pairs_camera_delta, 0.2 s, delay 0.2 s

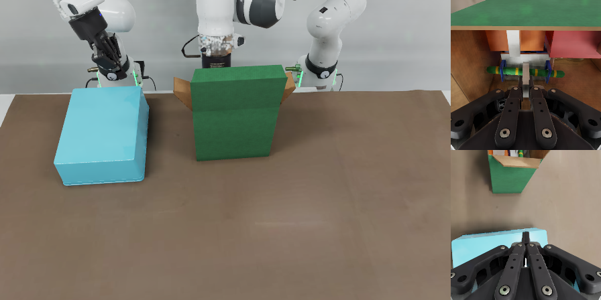R -269 -196 864, 37 73 57, -1 62 -79, 1. L -22 -111 936, 0 82 57, 99 -6 8, 11. Camera 889, 2 -59 -81

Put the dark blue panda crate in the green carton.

R: position x=+0 y=+0 z=+0 grip=-1 | L: position x=-2 y=+5 z=+10 rotation rx=-1.1 ry=+0.5 rz=-0.5 grip=-10
